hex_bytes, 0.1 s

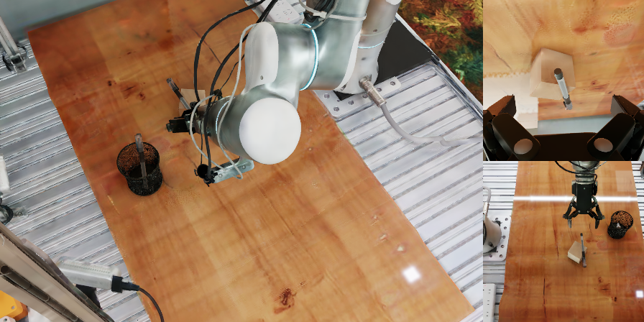R -76 896 587, -32 76 56, -90 -7 -42, 92. Camera 1001, 3 88 46, 100 -3 0

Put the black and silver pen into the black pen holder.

81B8047FA7D17E178D000
